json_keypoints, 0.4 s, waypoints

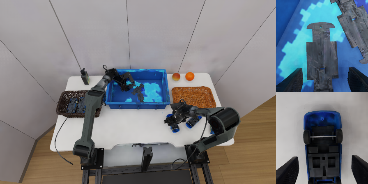R 194 -222 52, 12 2 -99, 21 -98 0, 70. L 515 96 28, 14 -39 -91, -92 -39 3, 59. Camera -192 35 1018, 55 -2 -84, -4 -100 0
{"right": {"points": [179.0, -225.3, 171.4, 184.1, -178.3, 52.2, 203.0, -266.6, 52.4]}, "left": {"points": [498.9, 143.3, 136.9, 479.1, 80.7, 29.0, 551.8, 111.4, 26.7]}}

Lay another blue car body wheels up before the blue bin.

{"right": {"points": [179.2, -224.8, 152.7, 183.6, -176.9, 33.7, 203.1, -266.1, 33.5]}, "left": {"points": [502.0, 139.7, 121.4, 483.6, 76.2, 13.5, 556.8, 108.6, 11.8]}}
